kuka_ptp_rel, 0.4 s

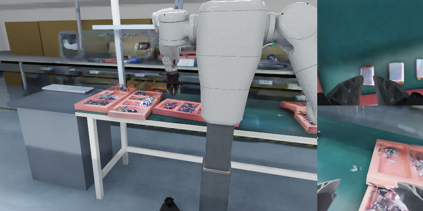R joints -111 -67 138 -113 -3 38 69, 356 -418 166, 74 28 -61, 36 -93 0, 79. L joints 166 68 -100 -58 -137 30 -14, 546 322 51, 20 -5 -98, -24 -97 0, 13. Camera -859 0 464, 91 28 -32, 29 -96 0

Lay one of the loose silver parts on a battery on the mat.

L: PTP_REL {A1 -1.19, A2 -0.16, A3 0.17, A4 -1.02, A5 0.01, A6 0.27, A7 0.15}
L: GRIP(13.0)
